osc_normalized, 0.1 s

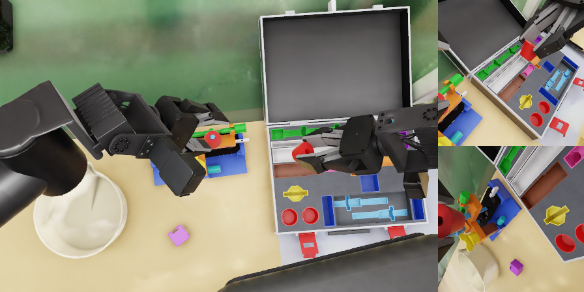R 254 -125 205, 16 71 -69, -75 54 38, 35. L 320 33 225, -7 -65 -76, -57 65 -51, 52. Camera 190 50 904, 15 -3 -99, -22 -98 0

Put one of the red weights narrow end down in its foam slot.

[-0.053, -0.019, -0.057, -0.087, -0.006, 0.000, 1.00, 0.005, 0.010, -0.026, 0.081, -0.005, -0.017, 0.02]
